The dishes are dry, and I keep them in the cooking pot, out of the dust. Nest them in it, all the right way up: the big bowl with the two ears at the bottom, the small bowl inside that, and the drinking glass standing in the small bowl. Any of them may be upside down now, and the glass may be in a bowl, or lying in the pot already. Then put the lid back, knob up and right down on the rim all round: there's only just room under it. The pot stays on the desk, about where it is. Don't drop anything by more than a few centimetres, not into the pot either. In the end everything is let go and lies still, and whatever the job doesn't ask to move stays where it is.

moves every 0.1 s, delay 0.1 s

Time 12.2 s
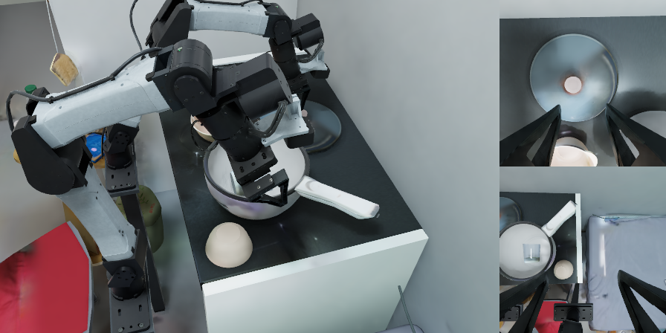C544 R511632380546588511526498403098 L532679499526596505524499403067

L470463439496498509508
L468469438496497509505
L468478440496496509507
L468485441495496510505
L466495440495496511508
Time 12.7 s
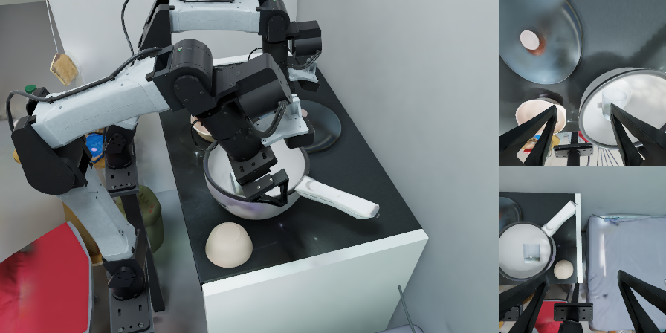C544 R511632380546588511526498403098 L518669473507600499522497403079

L463504437494496513506
L461510438493496513507
L462513442492495513500
L469510456493495511500
L476507466495495508500
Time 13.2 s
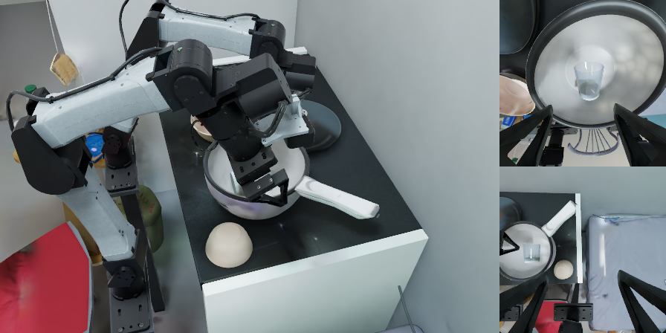C544 R511632380546588511526498403098 L505672449490599494523497403089

L484502481496496505500
L489500489497497503500
L492498495498498501500
L492498496
L493498496
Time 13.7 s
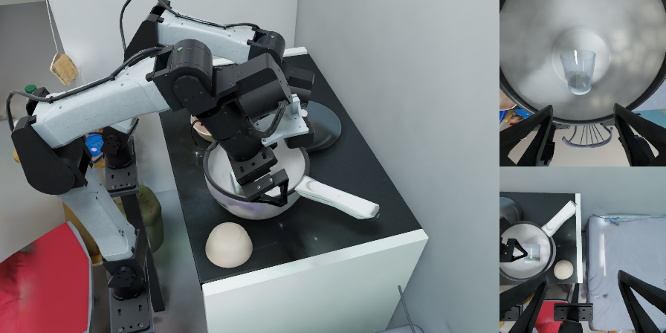C544 R511632380546588511526498403098 L501674444485598492526496404089

L494497496
L495498497
L497499498
L498500499
hold
